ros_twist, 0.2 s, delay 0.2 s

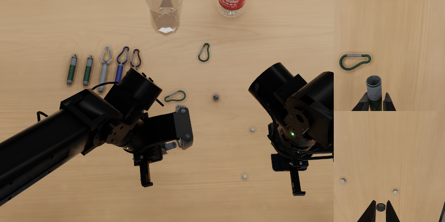R 192 -169 102, 1 1 -100, -100 0 -1, 8. L 219 47 68, 2 -42 -91, -100 -10 2, 12. Camera 0 2 864, 35 4 -94, -2 -100 -5

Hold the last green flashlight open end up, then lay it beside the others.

right_twist: {linear: {x: 0.090, y: 0.242, z: -0.001}, angular: {x: 0.02, y: 0.02, z: -0.02}}
right_gripper: {position: 0.000}
left_twist: {linear: {x: 0.070, y: 0.007, z: -0.004}, angular: {x: -1.60, y: -0.03, z: -0.10}}
left_gripper: {position: 0.000}
